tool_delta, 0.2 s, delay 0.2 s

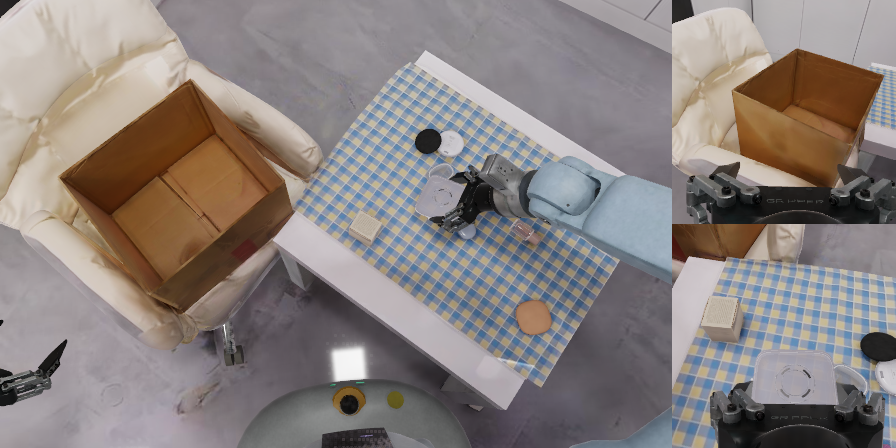R 200 998 342, -44 86 25, 45 -3 89, 85. L -446 819 79, 24 59 77, 96 -2 -28, 104. Camera 1075, 0 96 28, 100 0 0

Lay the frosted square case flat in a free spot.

R529498521507503493459
